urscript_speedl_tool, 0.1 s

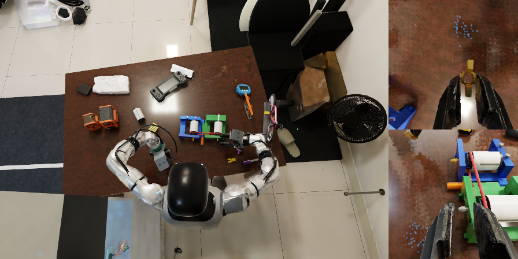R 122 998 275, -92 38 14, 15 1 99, 22. L -148 1033 191, 29 91 -30, -92 17 -36, 19. Camera 1078, -1 95 31, 100 1 0

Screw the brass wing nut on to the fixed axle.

speedl(in_tool([0.000, 0.000, 0.000, 0.00, 0.00, 0.00]), a=5) # right
rq_move(184) # right
speedl(in_tool([-0.021, -0.090, 0.005, 0.28, -0.57, 0.18]), a=5) # left
rq_move(255) # left
